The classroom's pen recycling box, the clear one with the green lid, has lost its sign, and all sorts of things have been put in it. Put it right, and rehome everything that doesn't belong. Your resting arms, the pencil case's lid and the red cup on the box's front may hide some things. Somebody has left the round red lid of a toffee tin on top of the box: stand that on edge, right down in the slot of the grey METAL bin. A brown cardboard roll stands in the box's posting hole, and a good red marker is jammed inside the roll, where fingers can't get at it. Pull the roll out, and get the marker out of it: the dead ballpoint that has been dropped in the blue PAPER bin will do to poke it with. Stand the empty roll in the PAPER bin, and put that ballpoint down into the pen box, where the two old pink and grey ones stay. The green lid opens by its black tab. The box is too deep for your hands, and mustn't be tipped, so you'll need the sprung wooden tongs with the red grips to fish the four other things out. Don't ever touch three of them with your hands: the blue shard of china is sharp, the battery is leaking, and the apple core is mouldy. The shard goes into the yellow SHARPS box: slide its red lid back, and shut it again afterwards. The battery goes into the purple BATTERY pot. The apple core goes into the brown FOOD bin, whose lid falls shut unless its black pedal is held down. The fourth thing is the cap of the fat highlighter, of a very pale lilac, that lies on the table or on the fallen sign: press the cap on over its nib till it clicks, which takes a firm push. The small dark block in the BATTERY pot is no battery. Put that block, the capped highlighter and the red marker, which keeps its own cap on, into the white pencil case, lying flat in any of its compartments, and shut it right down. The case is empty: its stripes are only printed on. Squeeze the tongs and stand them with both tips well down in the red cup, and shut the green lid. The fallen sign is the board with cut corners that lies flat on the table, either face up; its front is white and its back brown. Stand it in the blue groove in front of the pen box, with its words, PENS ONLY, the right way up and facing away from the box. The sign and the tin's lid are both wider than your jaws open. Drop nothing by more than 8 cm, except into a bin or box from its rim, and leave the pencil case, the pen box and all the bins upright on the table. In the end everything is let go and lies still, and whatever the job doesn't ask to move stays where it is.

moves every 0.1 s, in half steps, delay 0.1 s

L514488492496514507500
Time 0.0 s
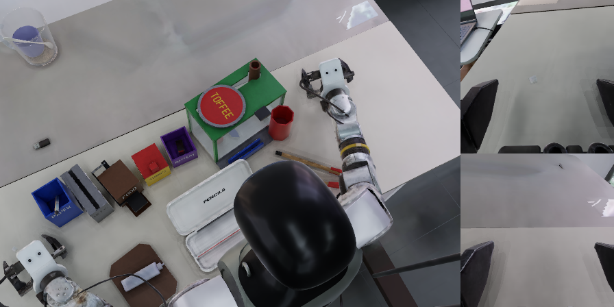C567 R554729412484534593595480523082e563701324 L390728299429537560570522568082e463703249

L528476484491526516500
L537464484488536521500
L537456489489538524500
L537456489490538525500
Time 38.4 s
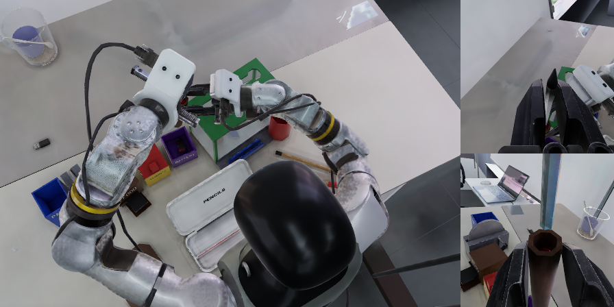C567 R472676355402519504501482598024e554690337 L483640351536537585586523454007e447645284

hold
L500506500501500503494
L502512501501500505494
L502516501
L496516502
L496514502
L495512501
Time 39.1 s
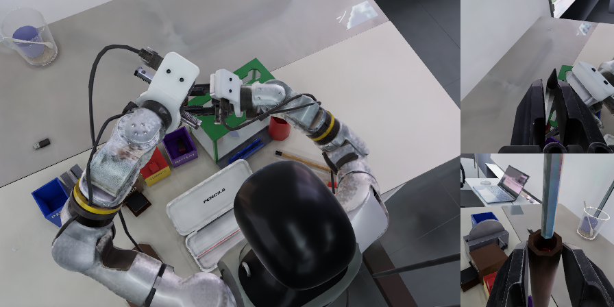C567 R472676355402519504501481598024e554690337 L484642351536538585585525453007e447646284

L494520503
L493524505
L492532507
L489538507
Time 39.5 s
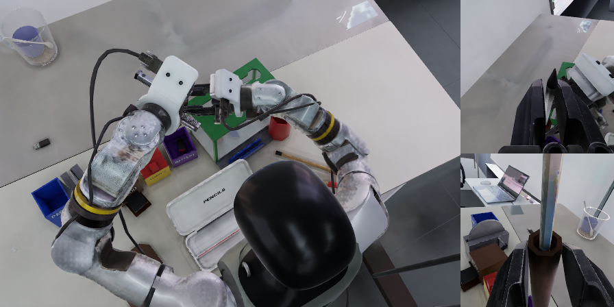C567 R472676355402519504501481598024e554690337 L483645352536538585585524453007e446649283

L488546509
L488552509
R499496497 L492544507
R501496498 L494536503
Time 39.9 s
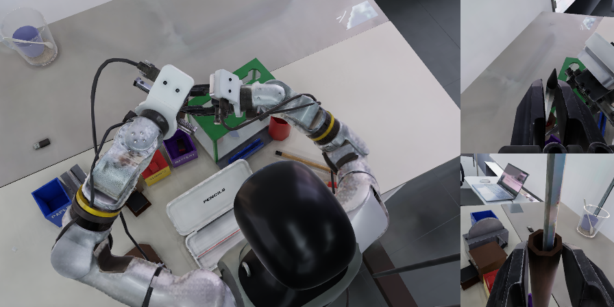C567 R472677356402520505501482598024e554690337 L481653354536536586585525454007e444654282

L497522501
L498514499
L505474491
L513438482
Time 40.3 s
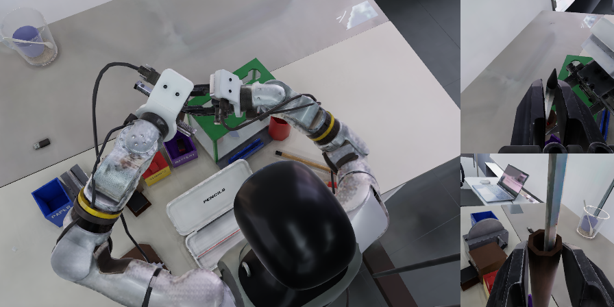C567 R472676355402518504501481598024e554690337 L481654354535537586585526454007e445654282

R501504503 L517414478
R501508503 L517412478
R501506503 L508450486
R501504503 L500486493494498499494
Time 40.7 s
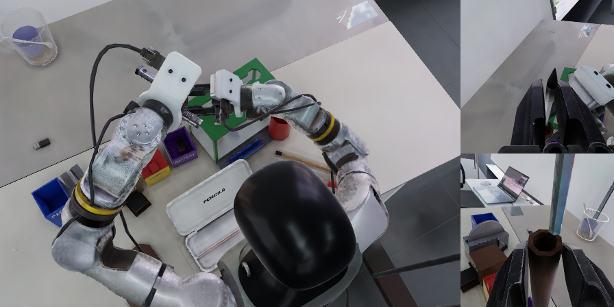C567 R472676355402518504501481598024e554690337 L485639351535536586585527454007e447646284

R501504503 L497508498
L499506497
L499506497
L501504498
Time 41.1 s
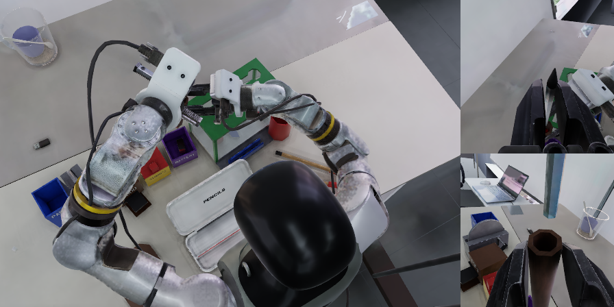C567 R472676356402519505501481598024e554690337 L484638350535537586585526454007e448644284

L500504500
hold
hold
hold
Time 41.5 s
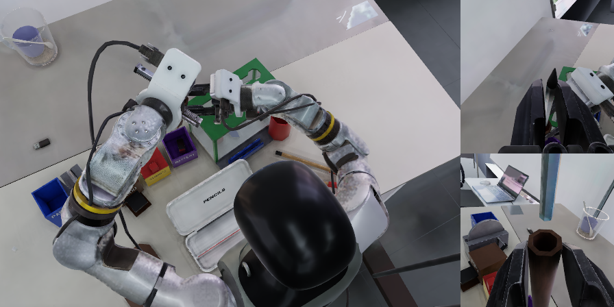C567 R472676356402519505501481598024e555691336 L484638350535538586585526454007e448644284

R521496480492496507490
R545492459486494513490
R560484445481490517490
R543478458489492515490
R543476458489492515490 L509516517496498500494
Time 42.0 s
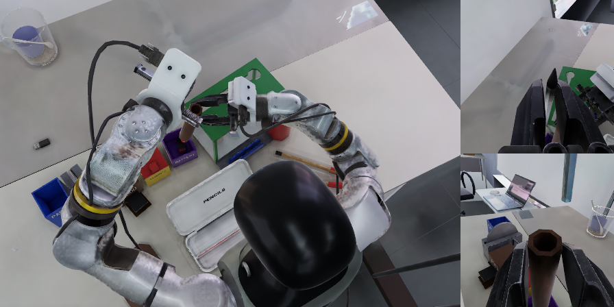C567 R479676350401513500499491600024e560694332 L484638350535538586585526454007e449644285

R552478454486492513490 L518532536490496501494
R563480447483492513490 L523542548486494501494
R546480460488492509490 L512528535490492501494
R550476466489494507490 L511522537492492502494
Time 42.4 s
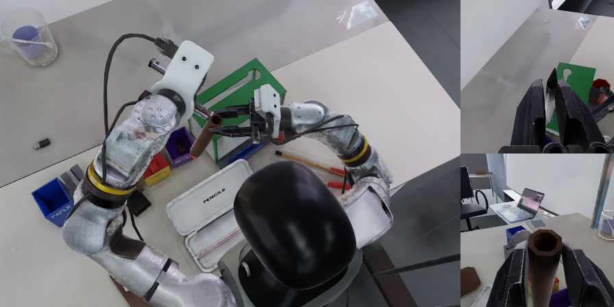C567 R488673342400506496496500600024e567697326 L488645356534544583585523453007e451644290

R557474469486496504490 L517526542492492502494
R569474464485498503490 L522534550489492503494
R550478473489498503490 L509520536494492503494
R553484492494498494490 L511520537494492503494
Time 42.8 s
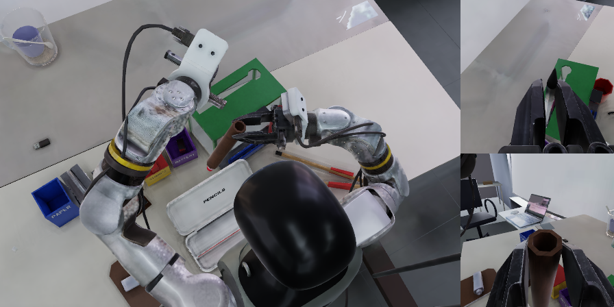C567 R498669337400503494494507600024e575695322 L492652363530551580587520454007e457645296

R564488509496500486490 L517526542491492504494
R580490518495500481490 L523534552489492503494
R554490515494500490490 L507518536494492503494
R547504527499500486490 L507518536494494503494
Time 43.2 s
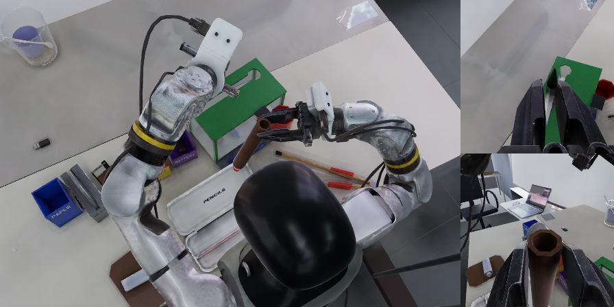C567 R510666338401511493494508600024e583689319 L497659371527559577588518456007e465644302

R549522542502498480490e522470494 L514522540494494503494
R556532558506502473490 L520530546491494504494
R545524547506502482490 L507518536495492504494
R535524539505500484490 L496516523498494503494
